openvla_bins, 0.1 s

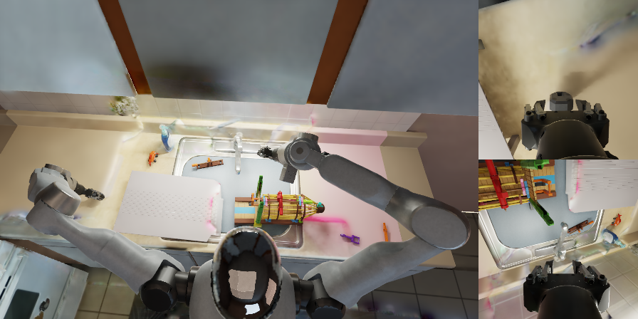R 92 -18 1075, -34 -1 94, -91 -27 -33, 38. L -658 170 1291, 13 33 94, -96 -19 20, 64. Camera 1228, 1 -52 -85

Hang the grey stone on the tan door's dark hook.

128 128 128 128 128 128 96 128 129 131 128 128 128 164
